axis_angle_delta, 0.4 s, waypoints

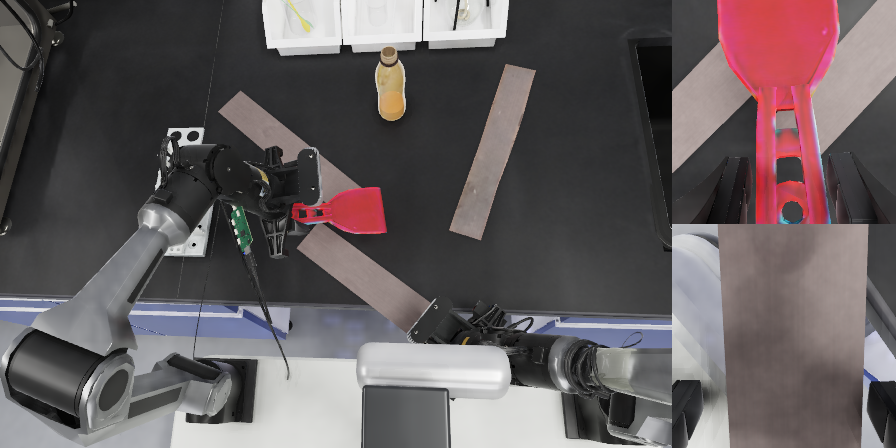R 70 -83 3, 13 17 -98, 80 -60 0, 80. L 257 156 139, 12 -30 -95, -99 -10 -9, 35. Camera -20 -9 834, 34 14 -93, 4 -99 -14

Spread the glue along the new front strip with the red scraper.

right position: 0.0 0.0 -0.1; rotation: 0.82 0.19 -0.54 0.9; gripper: 2.6
left position: -6.5 -7.9 -1.6; rotation: 0.29 0.04 -0.96 36.0; gripper: 0.0
